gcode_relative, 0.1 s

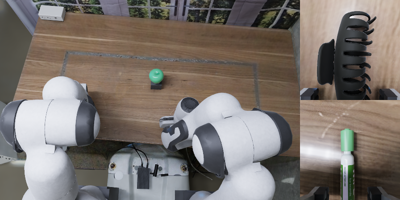R 361 -144 29, -2 1 -100, 11 -99 -1, 43. L 414 317 29, -1 2 -100, 99 16 -1, 68. Camera 61 -1 1163, 35 1 -94, 4 -100 1

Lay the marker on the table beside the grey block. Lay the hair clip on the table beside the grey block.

T1 G91 G1 X0.1 Y0.0 Z-1.4 A0.0 B0.0 C0.0 S43.9
T2 G91 G1 X0.2 Y-0.2 Z-0.7 A0.0 B0.0 C0.0 S68.0
